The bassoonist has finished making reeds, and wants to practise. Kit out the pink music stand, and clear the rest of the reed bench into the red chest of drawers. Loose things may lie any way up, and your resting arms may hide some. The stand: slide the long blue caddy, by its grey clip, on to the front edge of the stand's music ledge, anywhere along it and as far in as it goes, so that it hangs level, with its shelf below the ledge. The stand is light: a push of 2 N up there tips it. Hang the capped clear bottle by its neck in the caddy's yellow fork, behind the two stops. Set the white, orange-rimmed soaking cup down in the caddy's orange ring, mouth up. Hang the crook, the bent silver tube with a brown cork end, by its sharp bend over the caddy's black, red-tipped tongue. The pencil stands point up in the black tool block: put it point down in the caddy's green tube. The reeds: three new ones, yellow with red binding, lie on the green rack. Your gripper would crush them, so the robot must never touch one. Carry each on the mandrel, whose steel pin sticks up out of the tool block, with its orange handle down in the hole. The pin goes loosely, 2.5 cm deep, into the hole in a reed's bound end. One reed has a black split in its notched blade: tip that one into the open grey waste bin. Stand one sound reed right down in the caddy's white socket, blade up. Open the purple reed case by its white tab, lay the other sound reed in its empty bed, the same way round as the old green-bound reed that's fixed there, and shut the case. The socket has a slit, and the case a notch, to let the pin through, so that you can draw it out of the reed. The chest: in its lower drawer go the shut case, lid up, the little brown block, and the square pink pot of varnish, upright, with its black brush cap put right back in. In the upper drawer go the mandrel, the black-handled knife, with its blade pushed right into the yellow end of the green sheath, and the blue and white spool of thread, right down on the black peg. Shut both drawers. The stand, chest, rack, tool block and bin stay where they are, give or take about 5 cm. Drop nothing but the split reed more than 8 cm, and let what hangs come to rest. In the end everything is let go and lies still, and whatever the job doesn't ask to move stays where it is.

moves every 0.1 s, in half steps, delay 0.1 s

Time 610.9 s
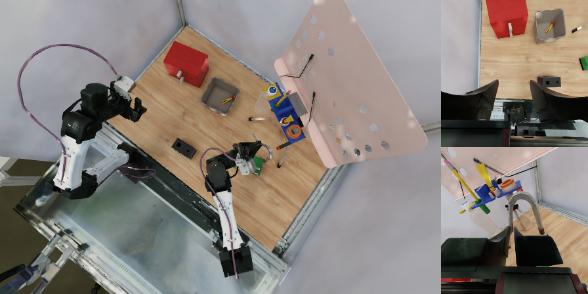C581 R540685281592494538537535414008 L421700325545564562582499442074

R511470505503496497494 L501506496
R507468504503496497494 L501506496
R507466504505496497494 L501506496
R508468502504496499494 L501506496
R508468502504496499494 L501506496
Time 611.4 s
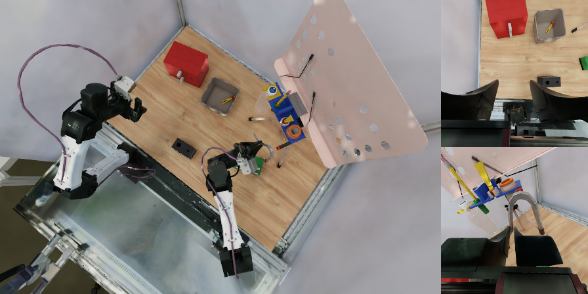C581 R541686281592494538537534414008 L421700325545564562581499442074

R508468502 L499506496
R508466502505496497494 L499506498
R508464502505496497494 L499506498
R508468500 L499506498
R507472498 L499506498
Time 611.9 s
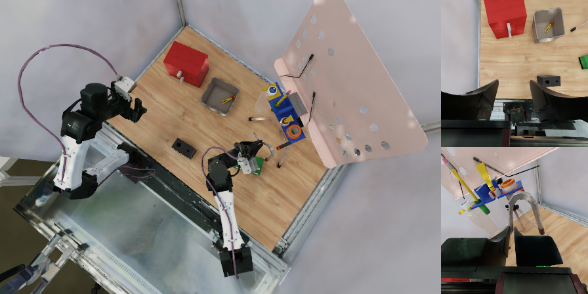C581 R541685282592494539538534414008 L422700325546564562580499441074

R507474498 L499506498
R507474498 L499506498
R505474497 L499506498
R507474498 L499506498
R506474495 L499506498
R506474495 L499506498
R507474496 L498506499
R507474496 L500506500
R505474497 L500506500
R506474495 L500506500
R506474495 L500506500
R507474496 L500506500
R506474495 L500506500
R506474495 L500506500
R506474495 L500506500
R506474495 L500506500
R505474497 L500506500
R506476495 L500504500
R506480495
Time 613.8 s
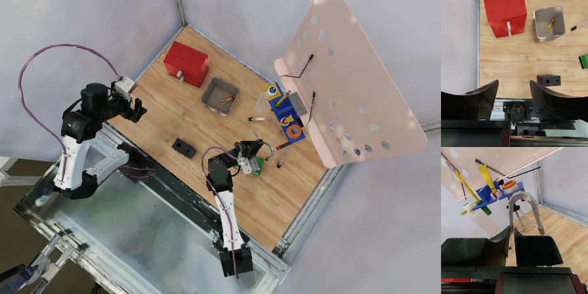C581 R541683283592493539539536415008 L421701325546565561581499441074

R504486495
R504488495
R504488495
R504488495
R504488495
R504488495
R504488495
R504490495
R501492496
hold
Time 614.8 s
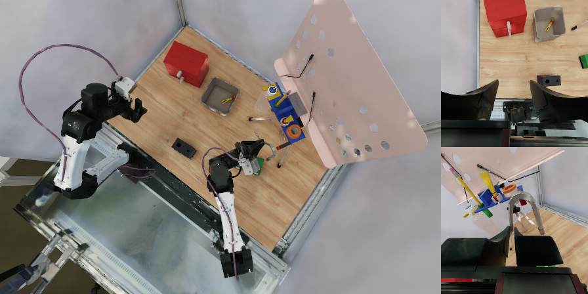C581 R542682282592492539539536415008 L421701325546565561581499441074

hold
hold
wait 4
R505502504498502501493
R512500503
R513500504
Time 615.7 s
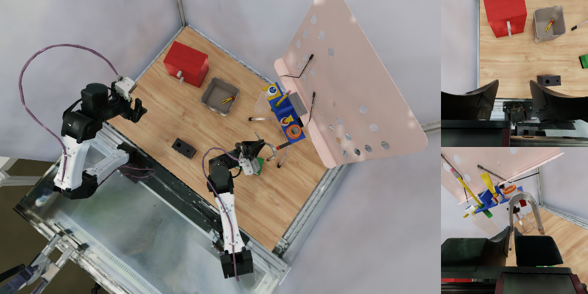C581 R542681282592493539539535415008 L421701325546565561580499441074

R517506507
R516506509501502504493
R514504508
R514504510
R513510512
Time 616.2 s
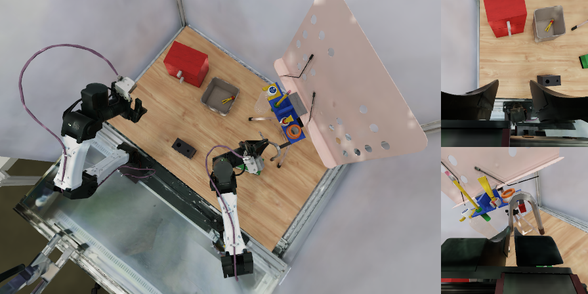C581 R545680282592494538538534414008 L421701325546565561580499441074

R511512512
R513510512
R514510515
R513510514
R514512515
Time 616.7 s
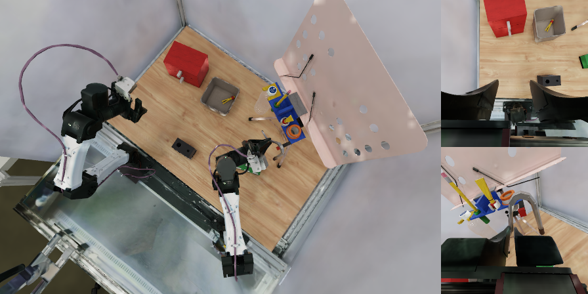C581 R548680283592494538538534414008 L421701325546565561580499441074

R514514517
R511516518
R513516518
R513518520
R513518518
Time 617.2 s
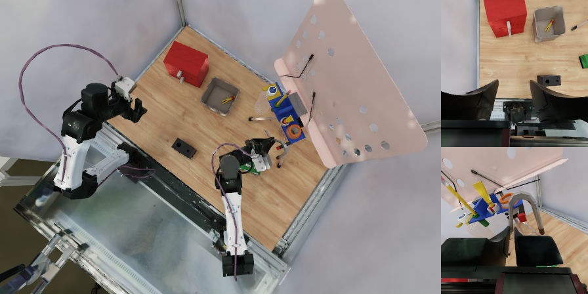C581 R551679284592494538538534414008 L421701325546565561580499441074

R513520518
R513522518
R509520517
R506524514
R502528513
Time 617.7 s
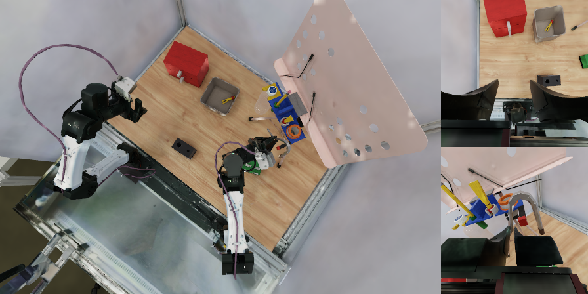C581 R553680285592494538538534414008 L421701325546565561580499441074

R503532511
R503536511
R503542511
R502548509
R502548509
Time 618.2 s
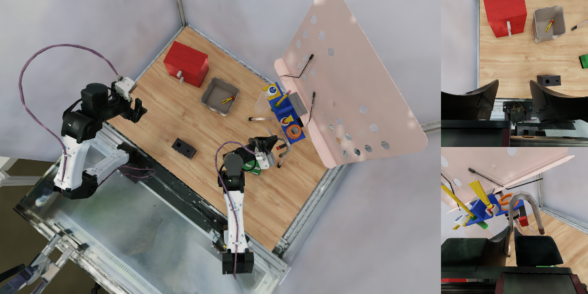C581 R553681286592494539538534414008 L421701325546565561580499441074

R502544509
R502538509
R502536509
R502536509
R502538509
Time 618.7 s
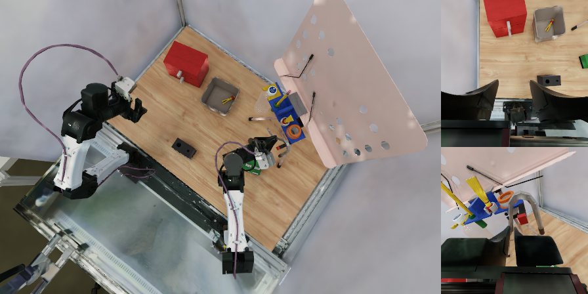C581 R553682286592494539538535414008 L421701325546565561580499441074

R502538507
R502538507
R502536507
R502536507
R502536507
R502536507
R502536507
R502532507
R501522504
R502506501
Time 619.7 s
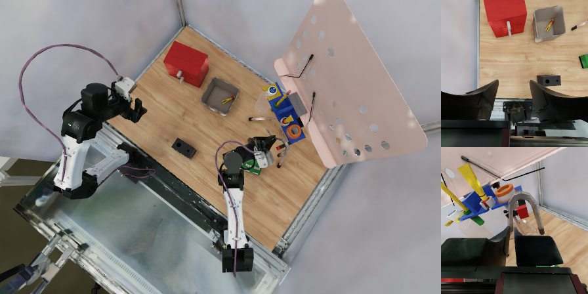C581 R553686287592495539538534414008 L421701325546565561580499441074

R501498496
hold
R501500496
R501500496
R501500496
R501500496
R501502496
R501502496
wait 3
R501500498501500498516
R501500498501500498516
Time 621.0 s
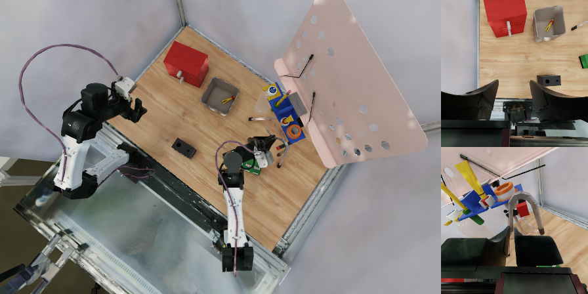C581 R553687287592494539538535414008 L421701325546565561580499441074

R501500498500500500514
hold
hold
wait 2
R486500492
R470500487
